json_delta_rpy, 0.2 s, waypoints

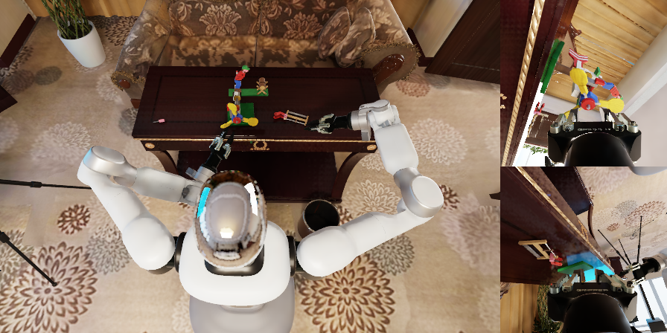R 580 -260 106, 22 83 -52, -92 36 19, 26. L 541 63 107, 88 -42 23, -2 45 89, 41. Camera -162 -37 1054, 49 1 -87, 3 -100 1

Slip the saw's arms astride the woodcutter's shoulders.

{"right": {"position": {"x": 33.9, "y": -3.9, "z": -1.7}, "rotation": {"roll": -2.9, "pitch": -1.8, "yaw": 1.1}, "grip": 0.26}, "left": {"position": {"x": 0.0, "y": 0.0, "z": -0.1}, "rotation": {"roll": -0.1, "pitch": 0.0, "yaw": -0.1}, "grip": 0.43}}
